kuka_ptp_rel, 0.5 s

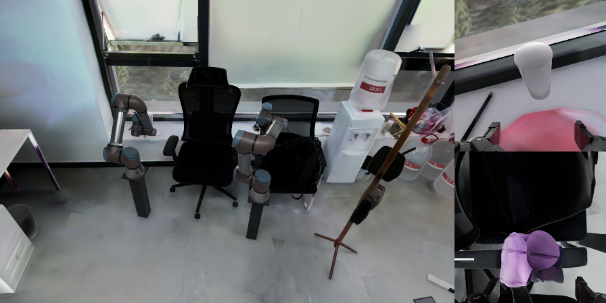R joints 79 -103 115 -102 -91 -110, 401 -444 411, 0 0 -100, -98 -17 0, 88. L joints 94 -44 117 -207 -84 -172, 661 710 135, 67 16 -73, 6 -98 -17, 87. Camera -1464 -446 1932, 73 11 -68, 19 -98 5

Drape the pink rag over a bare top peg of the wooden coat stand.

L: PTP_REL {A1 0.07, A2 3.26, A3 0.24, A4 -4.34, A5 0.33, A6 -6.21}
